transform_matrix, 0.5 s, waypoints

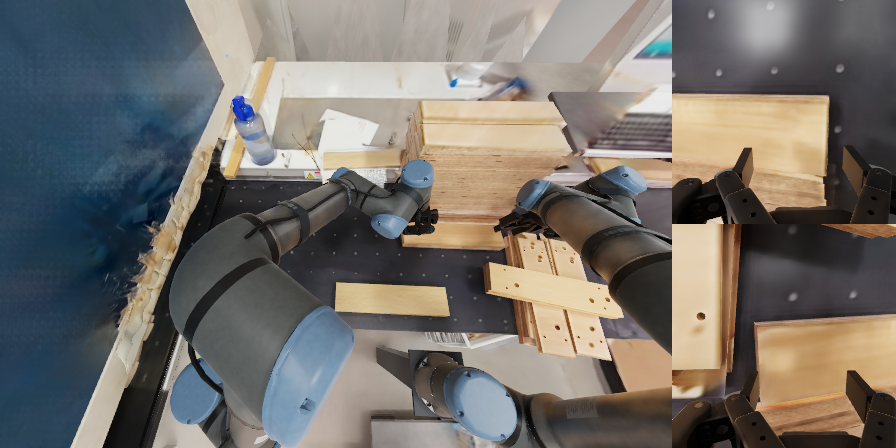R 463 -575 92, 0 26 -96, 1 96 26, 73. L 465 -255 96, 0 -26 -97, 1 97 -26, 75. Camera 116 -3 811, 44 3 -90, 4 -100 -1
right matrix: -1.000 0.012 0.002 0.463 0.012 0.964 0.264 -0.575 0.001 0.264 -0.964 0.092; gripper: 0.073
left matrix: -1.000 0.011 0.001 0.465 0.011 0.966 -0.257 -0.255 -0.004 -0.257 -0.966 0.096; gripper: 0.075

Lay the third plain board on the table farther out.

right matrix: -1.000 0.010 0.002 0.467 0.010 0.965 0.264 -0.577 0.001 0.264 -0.965 0.074
left matrix: -1.000 0.009 0.000 0.469 0.009 0.967 -0.254 -0.262 -0.003 -0.254 -0.967 0.075
